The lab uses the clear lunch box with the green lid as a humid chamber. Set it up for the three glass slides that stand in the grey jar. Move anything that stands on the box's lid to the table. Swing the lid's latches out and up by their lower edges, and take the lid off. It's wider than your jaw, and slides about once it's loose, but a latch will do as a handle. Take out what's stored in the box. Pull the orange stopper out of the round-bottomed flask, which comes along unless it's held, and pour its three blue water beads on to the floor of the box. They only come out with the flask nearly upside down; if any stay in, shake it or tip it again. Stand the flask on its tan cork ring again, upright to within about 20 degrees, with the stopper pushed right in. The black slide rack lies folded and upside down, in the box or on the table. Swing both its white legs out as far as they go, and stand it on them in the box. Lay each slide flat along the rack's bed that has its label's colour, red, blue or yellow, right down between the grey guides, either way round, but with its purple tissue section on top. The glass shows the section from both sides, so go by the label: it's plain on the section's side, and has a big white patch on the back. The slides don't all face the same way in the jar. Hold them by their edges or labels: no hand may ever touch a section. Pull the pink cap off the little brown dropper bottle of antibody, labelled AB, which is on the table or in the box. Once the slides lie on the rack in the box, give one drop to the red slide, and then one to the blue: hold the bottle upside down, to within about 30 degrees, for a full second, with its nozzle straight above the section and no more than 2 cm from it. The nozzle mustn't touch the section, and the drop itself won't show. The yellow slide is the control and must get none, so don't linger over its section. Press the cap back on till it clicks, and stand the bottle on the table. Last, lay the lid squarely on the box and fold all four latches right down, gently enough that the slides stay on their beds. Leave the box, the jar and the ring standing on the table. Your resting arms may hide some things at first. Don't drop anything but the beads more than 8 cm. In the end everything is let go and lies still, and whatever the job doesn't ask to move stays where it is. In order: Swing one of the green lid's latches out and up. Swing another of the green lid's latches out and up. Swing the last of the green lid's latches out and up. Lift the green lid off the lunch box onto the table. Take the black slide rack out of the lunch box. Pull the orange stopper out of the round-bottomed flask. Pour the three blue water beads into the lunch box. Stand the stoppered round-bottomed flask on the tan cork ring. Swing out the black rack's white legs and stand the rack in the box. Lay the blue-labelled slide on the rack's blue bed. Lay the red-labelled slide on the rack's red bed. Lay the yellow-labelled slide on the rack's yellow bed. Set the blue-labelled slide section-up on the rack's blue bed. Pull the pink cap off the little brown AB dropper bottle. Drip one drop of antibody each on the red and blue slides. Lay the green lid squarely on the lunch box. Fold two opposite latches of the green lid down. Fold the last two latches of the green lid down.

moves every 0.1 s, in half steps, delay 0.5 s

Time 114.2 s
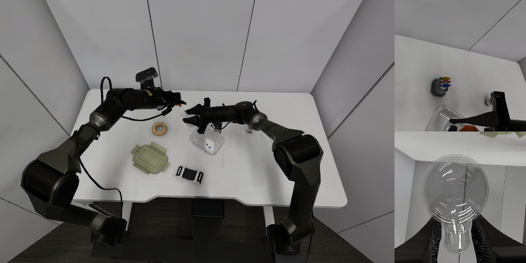C556 R488676387410537522480510403026 L484655388553564556583448481020

R498470494495494514490
R498476494497496512490
R500480494497496510490
R500482494496496508490
R500484494496496506490
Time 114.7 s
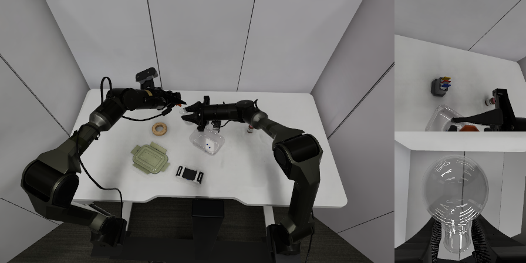C556 R487672387407531520481506402026 L484655388553564556583448481020

R500484494496496506490
R500486494498496506490
R500490496
R500494500
hold
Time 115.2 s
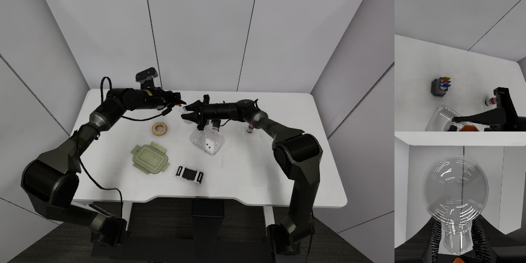C556 R486671387406529519481505402026 L484655388553564556583448481020

hold
hold
hold
L502504500500502502490
L502508500
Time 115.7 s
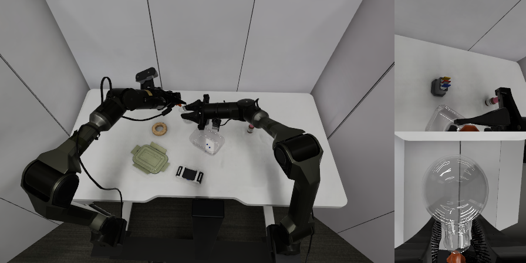C556 R486669386405526517483504402026 L484655388553564556583448481020

L504510500
L506512500
L508512502
L508512502
L508514502
L510516501
L510516501
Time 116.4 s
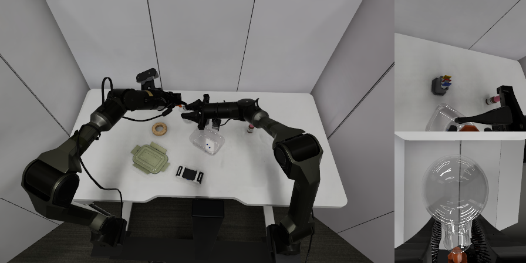C556 R486669386405526517483504402026 L485656388552565555584448481020

L510516501
L508512502
R498498496 L510514499
R498498496 L512518497
R498498496 L512520497
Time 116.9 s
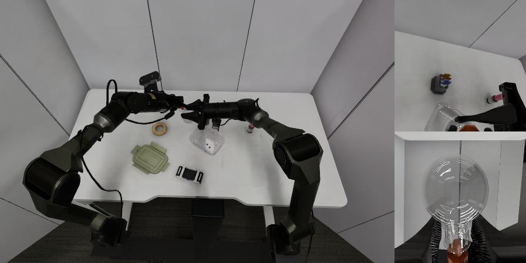C556 R486669386405526517483504402026 L486659388553565555584449481020

R496498496 L510518497
R496498496 L508514496
R496498496 L508512496
R496498494 L508512496
R498498494 L508512496
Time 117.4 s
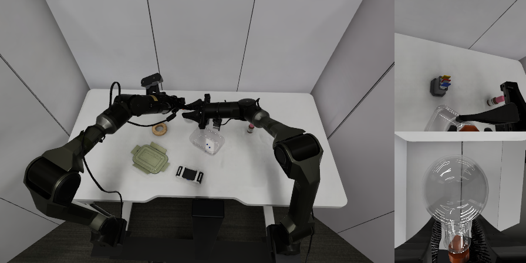C556 R487669387405526518482503402026 L487660388552564557584449480020

R498498496 L506508496
R498496496 L504502496
R498496496 L504502496
R498498496 L504502498
R498498496 L504502498
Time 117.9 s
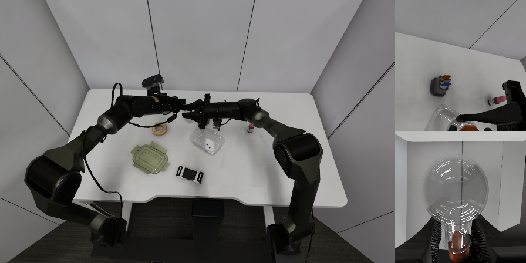C556 R487669387405526518482504402026 L488662388552564556584449480020

R498498496 L504502498
R498498498 L504502498
R498496498 L502502498498500498517
R498496498 L502500498498500498516
L500500498498500500511
R504498504 L494496504
R504500506 L494496502
R504500506 L494496502
R504500506 L494496502
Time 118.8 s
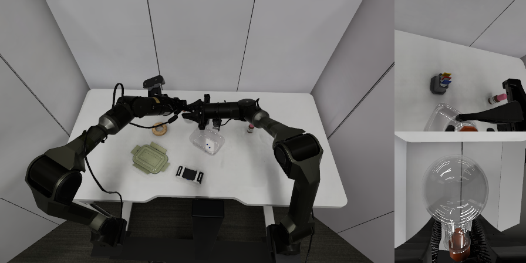C556 R487669386405526518483503402026 L489663388552565555584449480029

R504500506 L498502502
R504500506 L500508504
R504500504 L502510504
R502500504 L502510504
L502508502
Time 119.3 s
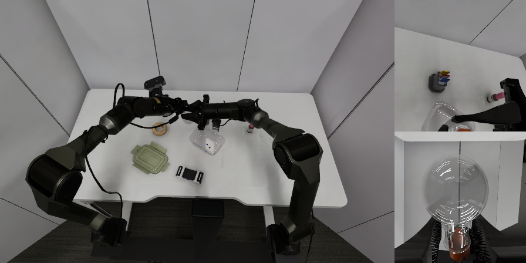C556 R486669386405526517483503401026 L489663387553565555583448481035

L502508500
L502506500
L502506500502500500478
L502504500502500500478
L504502498502502500488
L504500496500502498489
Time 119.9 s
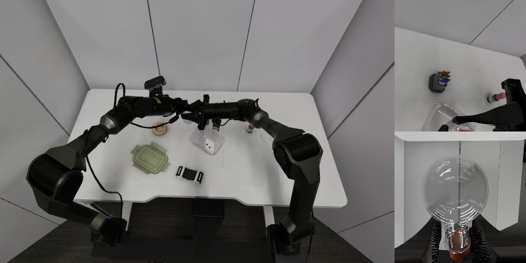C556 R486669386405526517483503401026 L489663388553565555584448481035

L504500496500502498489
L504500496500502500489
L504500496
L502500496
L502500496
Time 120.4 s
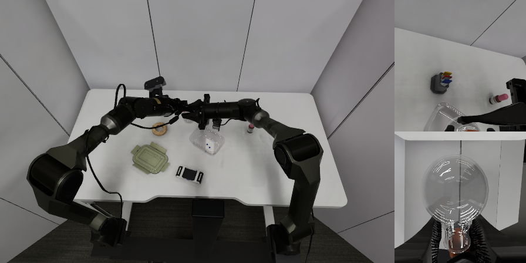C556 R487669386405526517483504402026 L489664388552565556584449481025

L502500496
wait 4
R500500500498502500519
R500500500498502500519
R500502500500500500512
R504504502 L491492512
R506504502 L489490517504494498490
R504504500 L491490514504496498490
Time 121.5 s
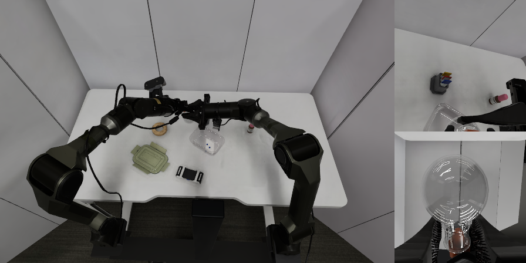C556 R487669386405526518483504402029 L489664388552565556584449481025

R502504500 L493490512
R502504500 L497492510
R502504500 L500492506
R502504500 L500494504
L500494502
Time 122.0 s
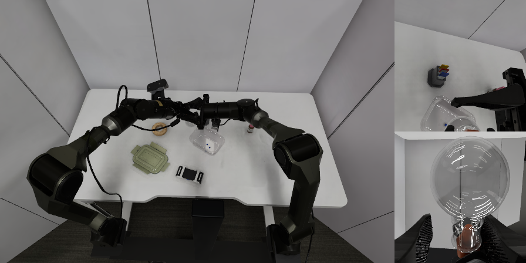C556 R486668386405525518482502402043 L491666386553566553584449480025

hold
hold
hold
hold
R524494495 L485520517503498510490
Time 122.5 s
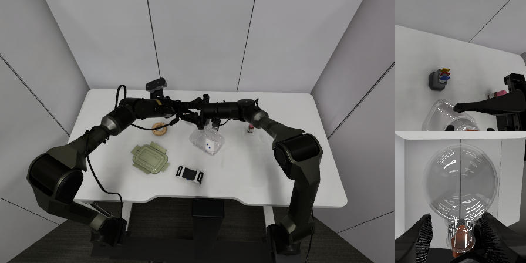C556 R486668386405525518483503402043 L490665387553565554583448480025

R548490492 L470538534505498520490
R556488489 L454554546505498528490
R549488487 L447562551506500532490
R539488486 L447562551506500534490
R523494487 L444562547506502534490
R511496489 L442560545506504534490
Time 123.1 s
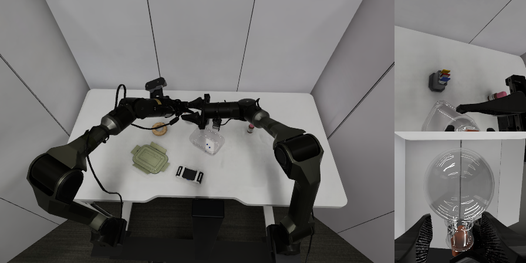C556 R488668386405526518483503402043 L489665388552565555584449481025

R504500492 L440560543506504534490
R502500494 L459542530503504524490
R502500494 L457542528503504524490
R500500494 L449548531501504526490
L444554533501504528490
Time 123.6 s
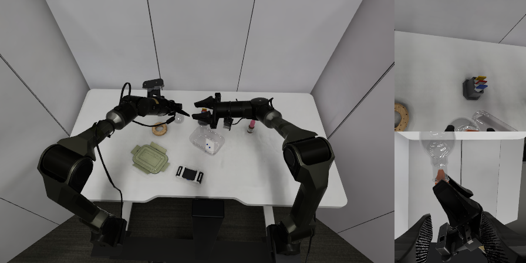C556 R497666385405525518482504402043 L479678398538573557592468480025

L455542524501504522490
L463540518501506520490
L467540516501506518490
L469544514501504518490
L472542509499504516490
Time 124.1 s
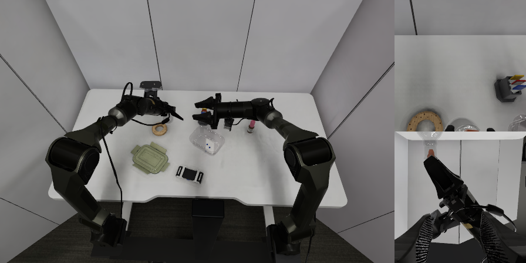C556 R497666384405525518483503402043 L469688404527577557596483478025

L478536505499502512490
L486534501496502508490
L490532497496502506490
L492532494
L492532494
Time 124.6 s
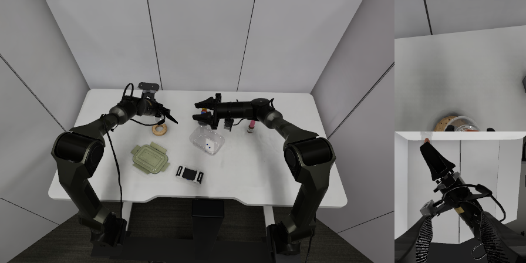C556 R497666384405526518483503402043 L461695409519579558597495475025

L494532494
L494532494
L494528494
L496522494
L496516494
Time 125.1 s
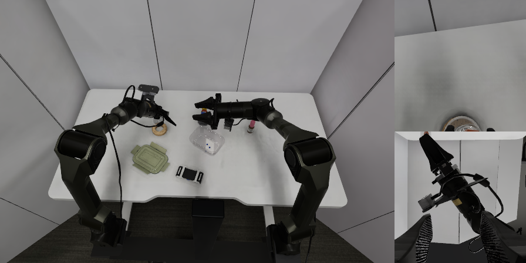C556 R497666384405526518483503402043 L459699410517580558597498475025

L496514494
L496514492
L496514492
L498512494
L498506496
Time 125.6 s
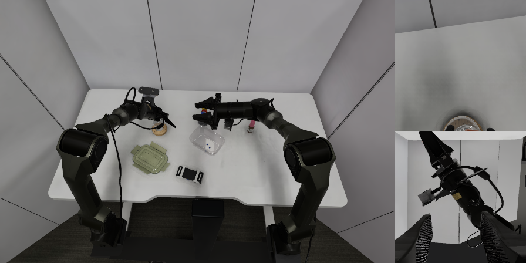C556 R497666384405526518483503402043 L459702410517580558597498475025

hold
hold
hold
hold
L498504498
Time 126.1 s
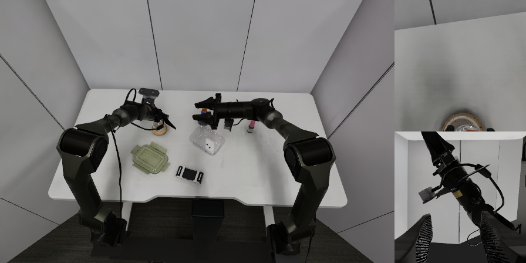C556 R497666384405526518483503402043 L458704409516581557597499474025

L498508498496500498490
L496510496494500496490
L496512496492500494490
L500508496492498496490
L502504498494498496490
L502506500
L502510500
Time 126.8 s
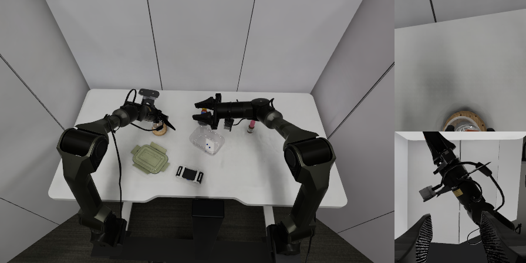C556 R497666384405526518483503402043 L458705409516581556596499474025

L504514498
L502518498
L502522498
L502524496
L500524494
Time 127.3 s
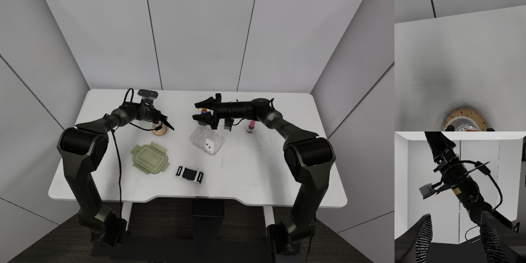C556 R497666384405526518483503402043 L457706409517582554596498474025

L500522494
L500522494
L500522494
L500522492
L500522492
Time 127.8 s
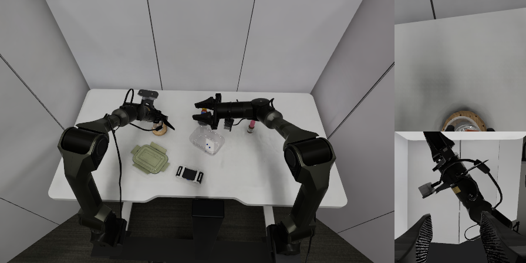C556 R497666384405526518483503402043 L458706410518581555597497474025

L500520494
L500518494
L498514492
L498508492
L498500492
L496496492
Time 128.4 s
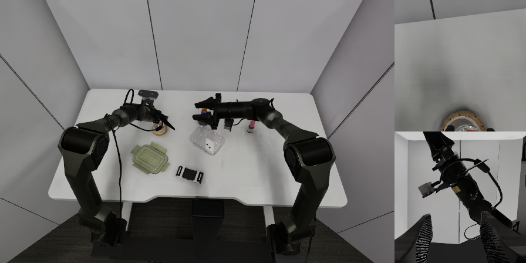C556 R497666384405526518483503402043 L458706410518581556597496474024

L496496492
L498498492
L498498494496500502523
L498496494496500502523
L498496494498500502515
L498492498
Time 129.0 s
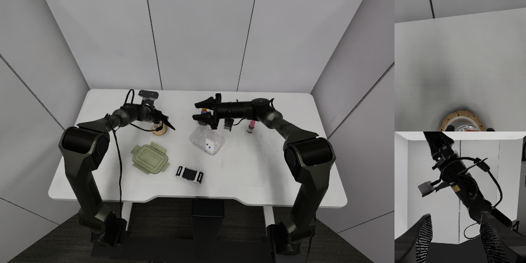C556 R497666384405526518483503402043 L458707410518581555597496474024

L500490500
L500490500
L500490502
L500490502
L500492502
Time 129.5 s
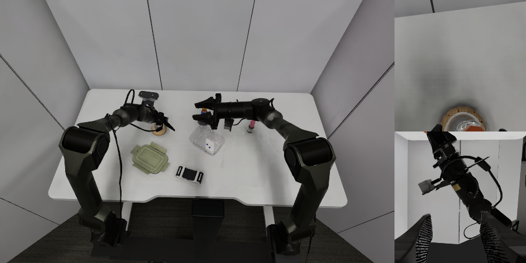C556 R497666384405526518483503402043 L458708408517583553597496474046

L500494502
L500496502
hold
hold
R510508491509496490500 L497482490
